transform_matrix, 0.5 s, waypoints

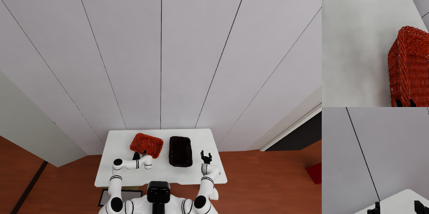R 412 -419 192, 97 -18 -15, -22 -93 -29, 62. L 448 152 90, 54 24 -81, 83 -29 47, 13. Camera -58 -9 1330, 67 -1 -74, 0 -100 1
right matrix: 0.087 -0.216 0.972 0.412 -0.311 -0.933 -0.180 -0.419 0.946 -0.287 -0.148 0.192; gripper: 0.062
left matrix: 0.118 0.834 0.539 0.448 0.927 -0.287 0.242 0.152 0.356 0.472 -0.807 0.090; gripper: 0.013

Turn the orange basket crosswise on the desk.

right matrix: 0.281 -0.170 0.945 0.416 -0.361 -0.930 -0.060 -0.398 0.889 -0.325 -0.323 0.181
left matrix: -0.137 0.883 0.448 0.443 0.923 -0.050 0.381 0.130 0.359 0.466 -0.809 0.070; gripper: 0.000
